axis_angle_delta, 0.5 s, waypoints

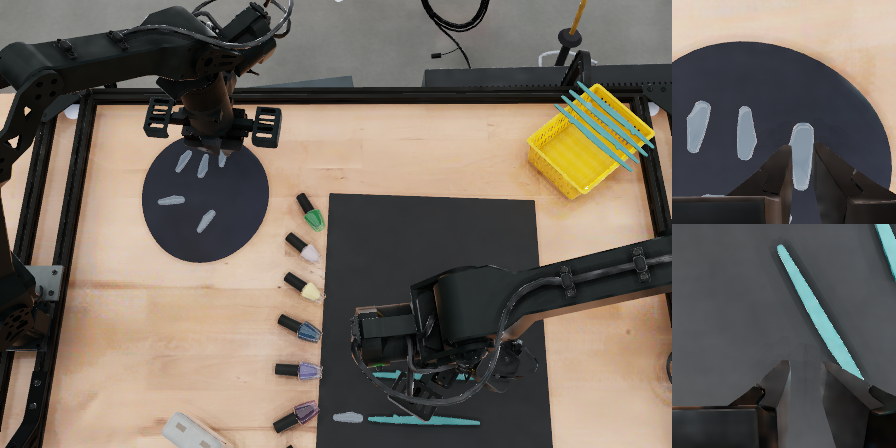R -41 -94 59, 1 -3 -100, -84 54 -2, 14. L 254 204 50, -2 1 -100, -11 -99 -1, 8. Camera -192 23 887, 37 2 -93, 1 -100 -2

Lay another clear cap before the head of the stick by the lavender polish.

right position: 0.2 -0.1 0.1; rotation: 0.00 -0.02 -1.00 52.1; gripper: 1.3
left position: 0.0 0.0 0.2; gripper: 0.0
